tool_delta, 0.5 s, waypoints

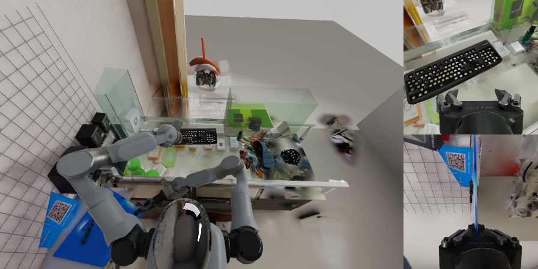R -340 937 186, -80 0 -60, 0 100 0, 4. L -74 830 615, 26 82 52, 90 0 -45, 80. Camera 1054, 2 78 62, 100 -3 0

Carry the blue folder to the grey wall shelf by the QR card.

R500502500500499500530 L500500500500500500501
